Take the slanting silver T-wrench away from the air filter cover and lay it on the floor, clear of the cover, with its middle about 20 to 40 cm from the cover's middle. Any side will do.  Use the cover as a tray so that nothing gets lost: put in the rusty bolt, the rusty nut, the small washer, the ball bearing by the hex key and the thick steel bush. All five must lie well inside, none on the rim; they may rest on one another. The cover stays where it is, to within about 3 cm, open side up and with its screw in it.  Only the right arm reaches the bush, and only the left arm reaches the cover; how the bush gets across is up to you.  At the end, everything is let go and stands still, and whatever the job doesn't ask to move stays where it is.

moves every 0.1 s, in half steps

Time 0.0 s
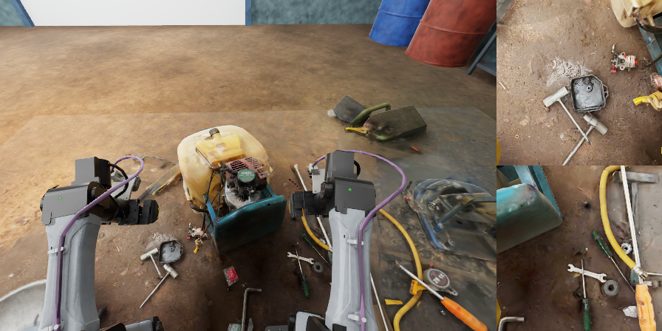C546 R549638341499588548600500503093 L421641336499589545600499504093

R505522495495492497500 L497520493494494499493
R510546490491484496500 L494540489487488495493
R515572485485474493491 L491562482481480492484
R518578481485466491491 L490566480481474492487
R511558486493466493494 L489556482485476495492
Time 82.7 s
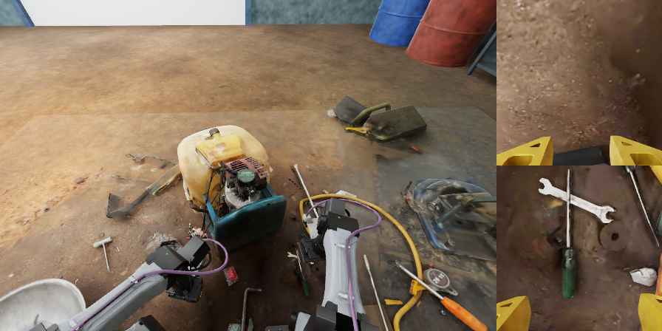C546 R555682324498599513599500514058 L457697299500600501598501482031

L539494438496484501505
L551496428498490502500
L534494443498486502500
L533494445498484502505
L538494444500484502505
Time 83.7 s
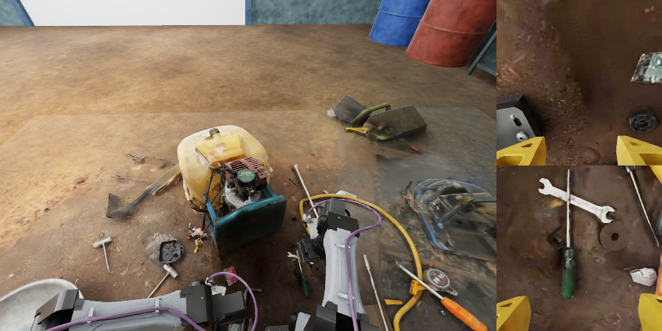C546 R555682324498599513599500514058 L475698276495600499598505482038

L570486455504490493500
L568488456504488493500
L558500463502490492505
L551512469502490492505
L534524480502490492500
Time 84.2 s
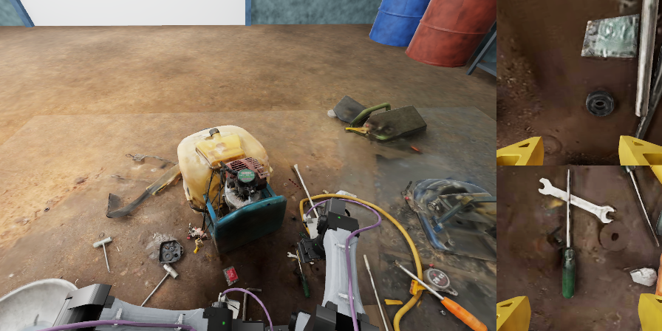C546 R555682324498599513599500514058 L484699268495600500599505484041

L525528489502492492500
L513522494501494494500
L505522497
L505522497
L503524496
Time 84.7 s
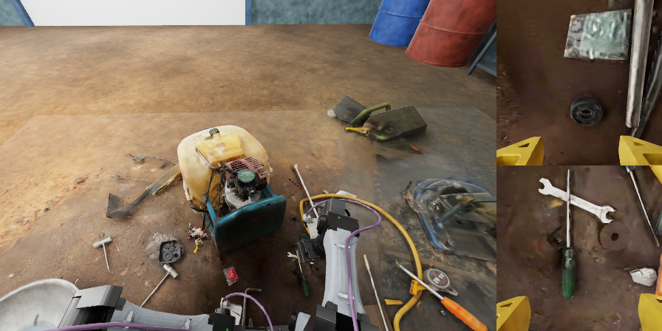C546 R555682324498599513599500514058 L487704266498600500599502487041

L502516498
L502512498
L502512498
L498516498
L498518498
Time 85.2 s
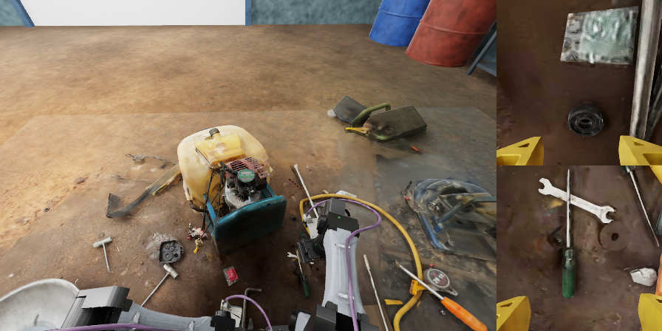C546 R555682324498599513599500514058 L487708265499600500599501487041

L500516498
L500510498
L500504498
hold
hold
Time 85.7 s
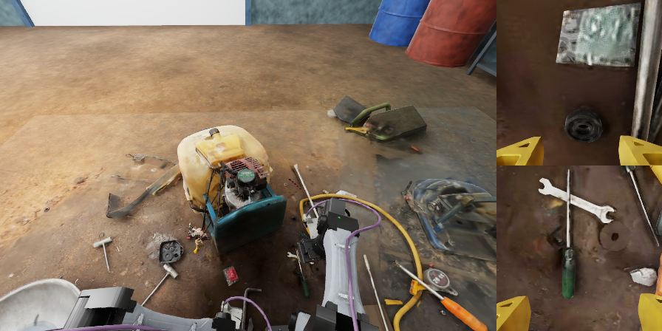C546 R555682324498599513599500514058 L487710265499600500599501487041

hold
hold
L498508500
L498516500
L500520498
L502514498
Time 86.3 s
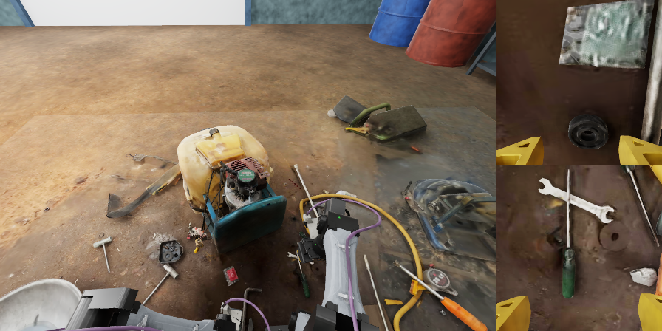C546 R555682324498599513599500514058 L487712264498600500599502487041

L504512499500498498500
L504514499
L502518498
L503518496
L504510499
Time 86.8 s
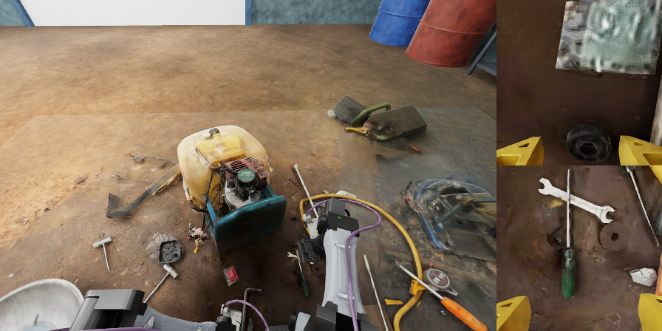C546 R555682324498599513599500514058 L487715264498600501599502488041

L504504499
L504502501
L504502501
L504502501
L504502501
L504502501
L504502501
L504502501
L504502501
L504502501
L504502501
L504502501
L506506499
L506512499
L506512499500500498460
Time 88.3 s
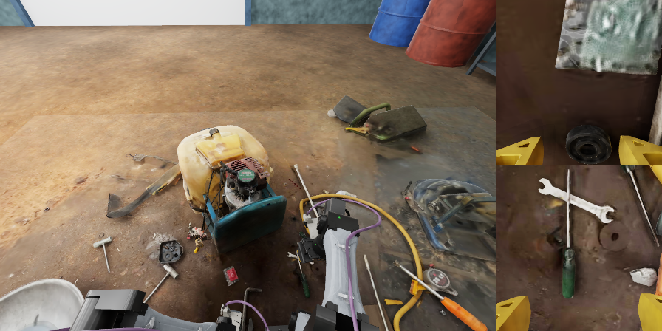C546 R555682324498599513599500514058 L487715264498600501599502488041

L504512499500500500460
L496510501502500502475
L496510501502500502475
L496510501502500502475
L492488500
L485464501
L485422503
L487380504
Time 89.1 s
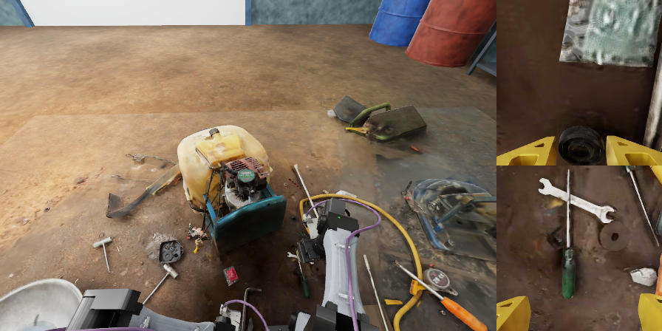C546 R555682324498599513599500514058 L487711264499600500599501489026

L475384524
L446412544
L417446559500502512490
L412468564499504514490
L410482562500508512490
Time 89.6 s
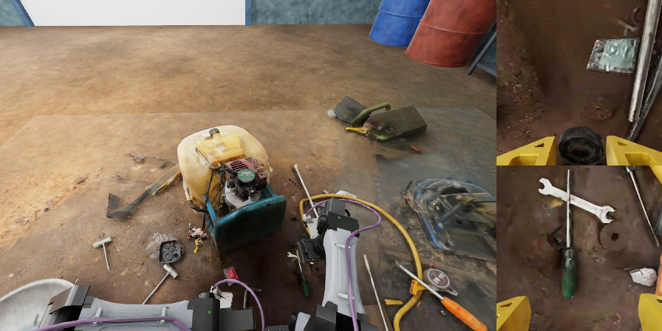C546 R555682324498599513599500514058 L481697273503600501600498493026

L408492561500510510490
L431494541500514508490
L435494540499514506490
L434494546499516504490
L423494558499512504490
